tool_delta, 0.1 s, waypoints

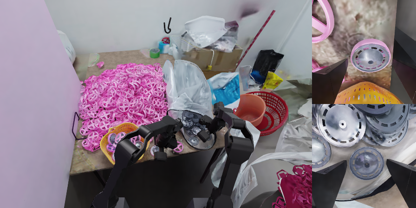R 328 821 528, -10 99 12, 79 0 61, 67. L 17 814 423, -28 96 0, 0 0 -100, 75. Camera 836, 2 72 69, 100 -2 0

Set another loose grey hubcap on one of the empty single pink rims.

R500500502500500501484 L502500508500500499501
